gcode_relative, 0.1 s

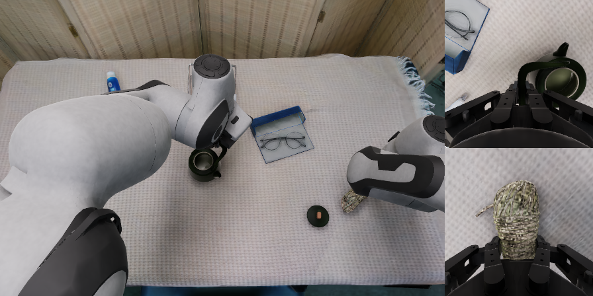R 467 -408 26, 0 -1 -100, -71 -71 1, 44. L 559 21 75, 0 0 -100, -80 60 0, 10. Camera 191 -23 852, 41 4 -91, 5 -100 -2

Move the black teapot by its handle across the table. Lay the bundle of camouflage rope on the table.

T1 G91 G1 X0.0 Y0.0 Z0.0 A0.0 B0.0 C0.0 S3.8
T2 G91 G1 X0.0 Y0.0 Z0.0 A0.0 B0.0 C0.0 S3.3
